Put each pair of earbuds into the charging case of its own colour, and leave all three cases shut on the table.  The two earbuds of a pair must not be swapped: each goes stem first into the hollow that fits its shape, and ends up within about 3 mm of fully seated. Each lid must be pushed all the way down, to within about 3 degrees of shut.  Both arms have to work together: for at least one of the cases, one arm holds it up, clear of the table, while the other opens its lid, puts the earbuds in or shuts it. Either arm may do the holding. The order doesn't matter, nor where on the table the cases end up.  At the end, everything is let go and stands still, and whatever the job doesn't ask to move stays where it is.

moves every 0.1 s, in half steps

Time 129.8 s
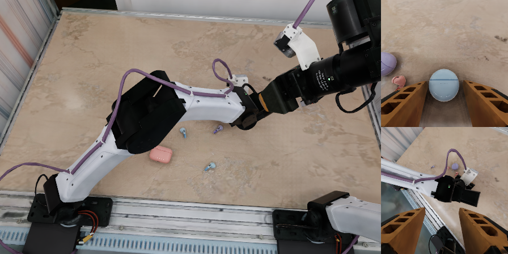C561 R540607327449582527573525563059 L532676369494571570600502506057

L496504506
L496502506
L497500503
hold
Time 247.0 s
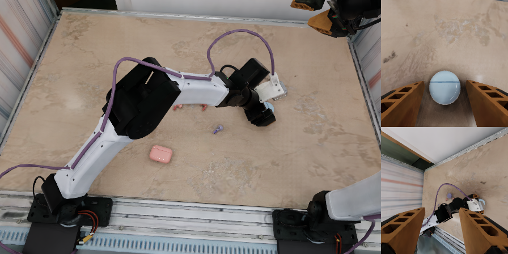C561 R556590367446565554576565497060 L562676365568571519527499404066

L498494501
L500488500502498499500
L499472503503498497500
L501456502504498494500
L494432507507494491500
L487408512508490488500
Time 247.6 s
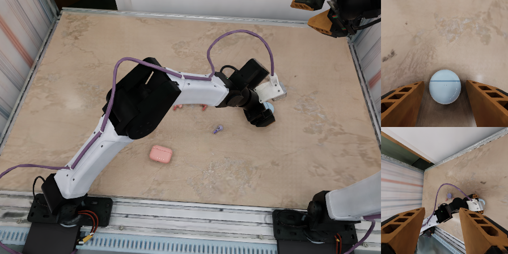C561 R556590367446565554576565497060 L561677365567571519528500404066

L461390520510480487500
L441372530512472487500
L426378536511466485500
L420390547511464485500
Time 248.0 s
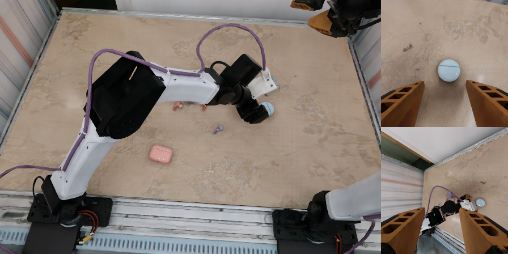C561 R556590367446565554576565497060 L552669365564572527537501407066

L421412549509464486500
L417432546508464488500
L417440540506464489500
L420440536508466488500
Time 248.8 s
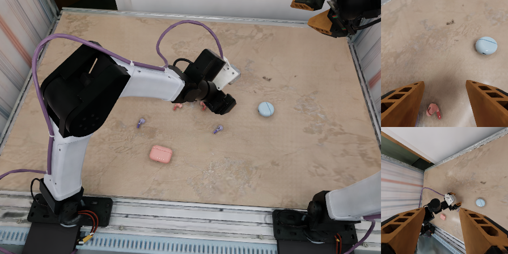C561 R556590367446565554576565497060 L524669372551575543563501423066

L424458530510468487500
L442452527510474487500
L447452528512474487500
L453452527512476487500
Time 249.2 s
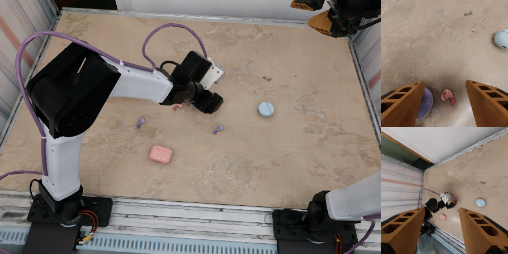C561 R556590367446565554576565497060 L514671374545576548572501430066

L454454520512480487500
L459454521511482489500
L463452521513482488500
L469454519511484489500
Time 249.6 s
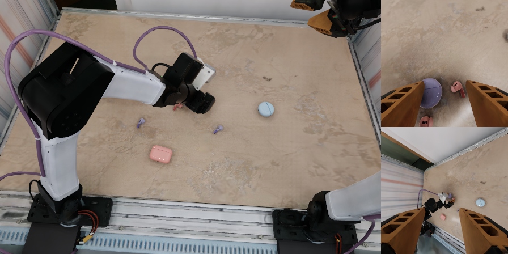C561 R556590367446565554576565497060 L508672375541576550576501435066

L474456517511486489500
L476458516511488489500
L475460514509488490500
L472462511509488490500
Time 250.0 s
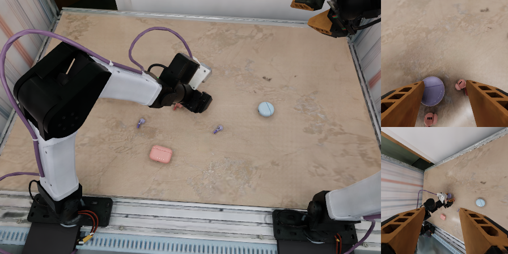C561 R556590367446565554576565497060 L506672375541575552578501438066

L474464510508488493500
L476464510508488493500
L478466509508488493500
L480466508508490493500
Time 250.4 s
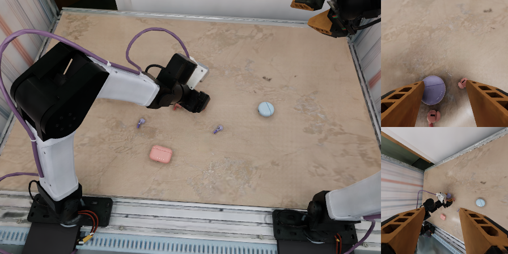C561 R556590367446565554576565497060 L504672376540575553579501439066

L480466508508492493500
L484466509506492493500
L486466508506492493500
L488466507506492493500
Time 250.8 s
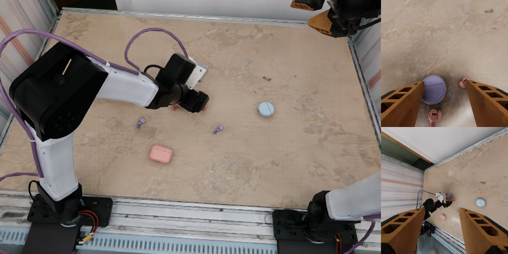C561 R556590367446565554576565497060 L503672376539575554580501440066

L488466507506494493500
L490468508507494495500
L496472506507496495500
L499486503
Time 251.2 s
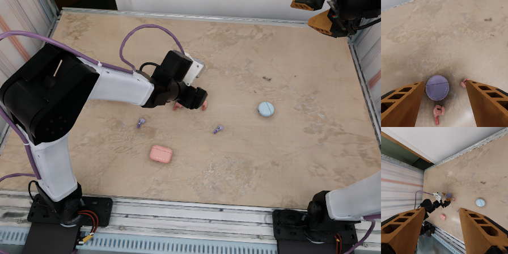C561 R556590367446565554576565497060 L501668377539572557582501442066

hold
hold
L503498503
L503498503
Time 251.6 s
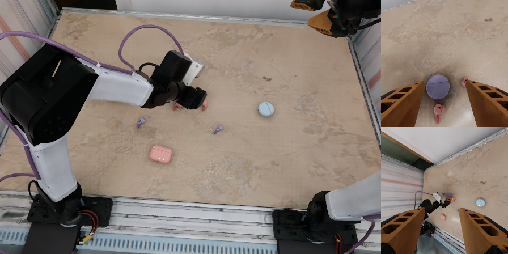C561 R556590367446565554576565497060 L501668376539572557582501443066

L503498503
hold
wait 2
L493506503498494501500
L483512507496488500500
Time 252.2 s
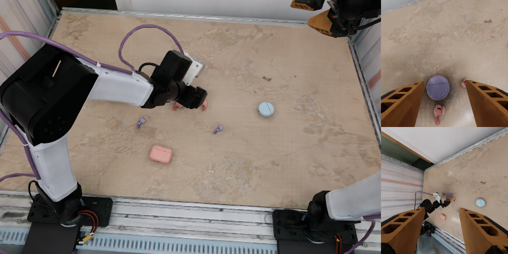C561 R556590367446565554576565497060 L501668377539572558582500443066

L476516510494484500500
L471522509492480501500
L477530507493486503500
L485538500491490504500
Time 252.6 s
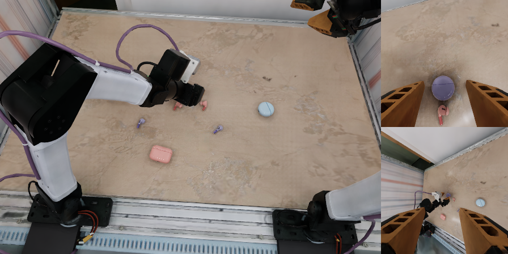C561 R556590367446565554576565497060 L499667379536571560586499449066

L488544496490494506500
L490550496488496507500
L490550496488496509500
L492548497490498508500
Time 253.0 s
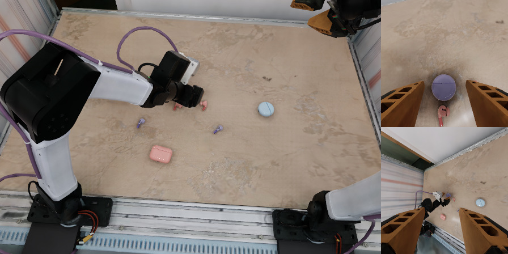C561 R556590367446565554576565497060 L498670378535573559587498451066

L492544497490498508500
L493544499490498506500
L495542498491498506500
L496538500491498506500
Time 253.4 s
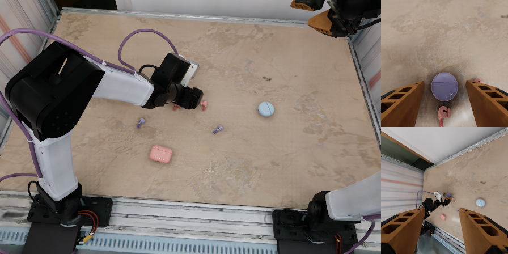C561 R556590367446565554576565497060 L498673378534574558587499451066

L496532500493498505500
L498528501493498505500
L498526501495498504500
L498526501495498504500
L498526501495500504500
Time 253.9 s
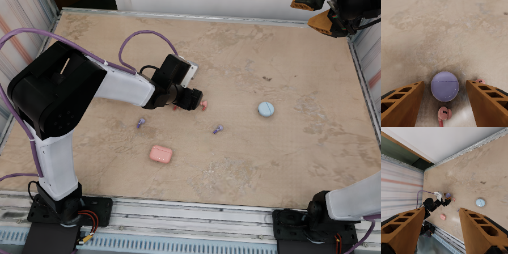C561 R556590367446565554576565497060 L497675378533576557587499451066

L498520501495500504500
L501508502
L502498506
L501498504
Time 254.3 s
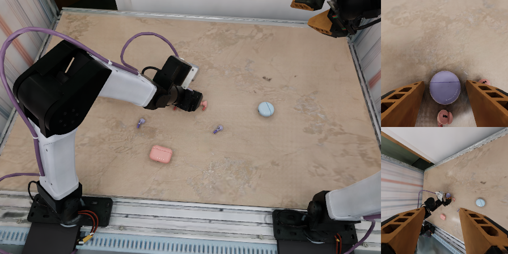C561 R556590367446565554576565497060 L498676378532576556587499451066

hold
L497504497
L496506495
L496504495
L496504495
L496504495
L499504496
L499504496
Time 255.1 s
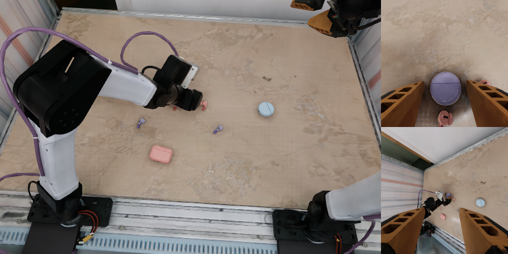C561 R556590367446565554576565497060 L497676378532576556587499452066

L499504496
hold
hold
L499502498500500500495
L499502498500500500495
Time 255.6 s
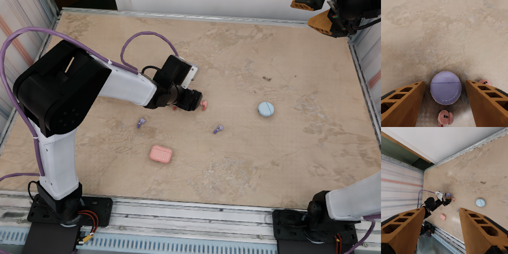C561 R556590367446565554576565497060 L497676378532577556587499452063

L499502498500500500491
L499502498500500500491
L499502498500500500491
L499502498500500500491
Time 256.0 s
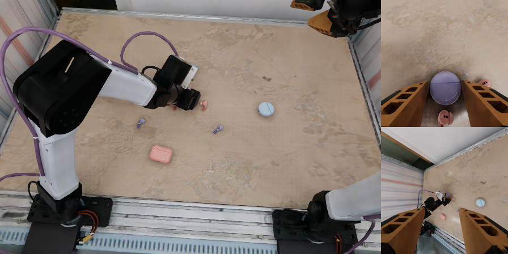C561 R556590367446565554576565497060 L497676378532577556587499452051

L499502498500500500491
L499502498500500500491
L499502498500500500495
L499502498500500500495
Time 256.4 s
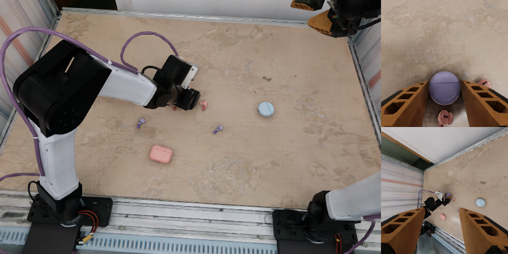C561 R556590367446565554576565497060 L497676378532577556587499452049

L499502498500500500495
L499502498500500500506
hold
hold
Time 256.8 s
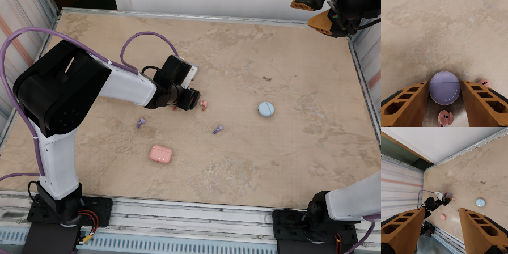C561 R556590367446565554576565497060 L497676378532576556587499452049

L499498496498500501500
R501500502 L495496493497500503500
R497498503 L500472500502500499500
R495496504504500499500 L507448506507500495500
R477494503506494498500 L509418505517504489500
R460490501509488496500 L509388505527506483500
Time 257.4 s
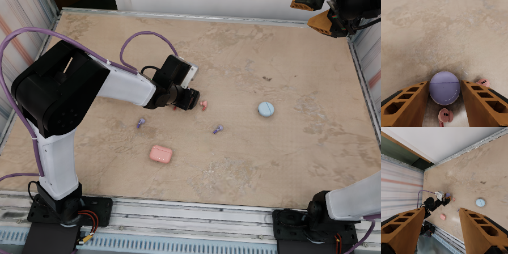C561 R555590367446565553576565498060 L497675378532576556587499452049

R457490500511488496500 L511382506530506479500
R438486497516482496495 L513374506542508475500
R425484496519478494495 L511374500546510471500
R432480497519480494495 L507388497543510474500
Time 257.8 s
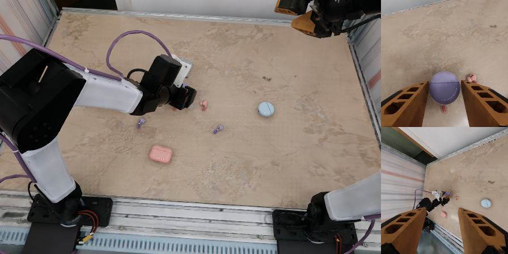C561 R546591365441565548576564506055 L494666375538567564586498450049

R426474493522478496494 L508374499549512472500
R424472494525478497495 L511360500554512468500
R433474494525480497500 L510372498549512472500
R429474494525480497500 L511364496552514468500
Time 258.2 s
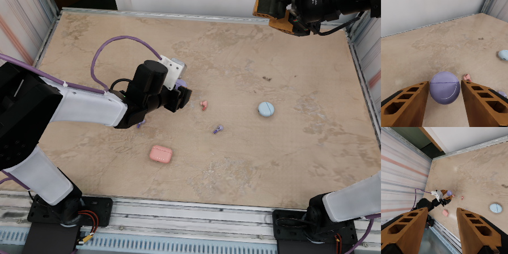C561 R535590363436563544576563519050 L492657372545553572585500447049

R426474493526478496500 L511358489556514467500
R433474494525482497500 L510374487549514472500
R427474495527478498495 L510362483552514468500
R424476498527478498495 L507354480558516466500
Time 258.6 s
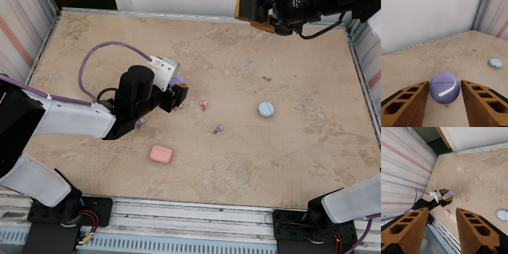C561 R524589359432561541574560532046 L490648369551537578583501445049

R434478501525482499495 L506370478550514469500
R425480500526480500494 L505362474554516468500
R420476500528478500495 L505352470558516466500
R429476500526482500500 L503366471551516471500
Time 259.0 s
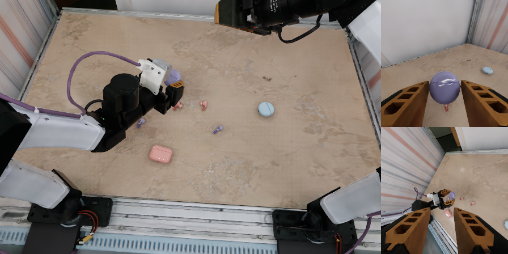C561 R513589357429560536570557544039 L488638365556519580581503442049

R424476498527480502500 L500358463555516470500
R419468498529480503500 L496354457558516466500
R428464498530482505500 L493370460551514471500
R421464495530480505500 L488368455553514470500
